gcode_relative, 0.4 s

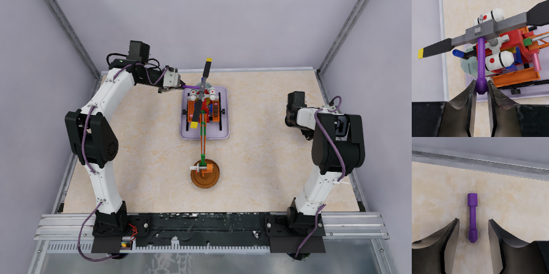R 365 -460 47, 13 -87 -48, -99 -15 0, 40. L 474 90 212, 14 -88 -45, -85 13 -51, 14. Camera -114 -18 855, 49 2 -87, 0 -100 -2

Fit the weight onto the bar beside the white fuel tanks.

T1 G91 G1 X-0.2 Y-2.8 Z-8.6 A0.0 B0.0 C0.0 S40.2
T2 G91 G1 X0.0 Y0.0 Z0.0 A0.0 B0.0 C0.0 S0.0
